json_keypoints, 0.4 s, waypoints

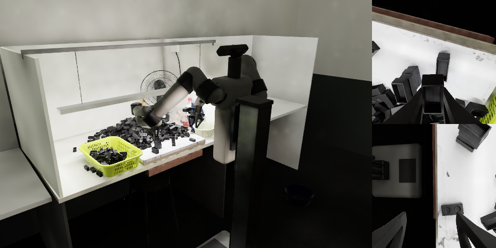R 425 -145 117, -16 41 -90, 98 0 -17, 57. L 453 139 106, -3 -20 -98, -24 95 -19, 21. Camera -848 990 753, 72 -60 -34, -64 -77 0
{"right": {"points": [443.6, -194.4, 224.5, 386.8, -144.9, 123.4, 462.5, -144.9, 110.1]}, "left": {"points": [456.9, 163.7, 223.6, 447.9, 158.8, 102.3, 457.6, 120.1, 109.9]}}

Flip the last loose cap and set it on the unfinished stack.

{"right": {"points": [445.7, -179.8, 213.5, 395.1, -153.6, 100.9, 473.0, -149.5, 94.1]}, "left": {"points": [450.9, 143.5, 202.0, 447.4, 161.1, 82.0, 453.8, 126.3, 82.0]}}
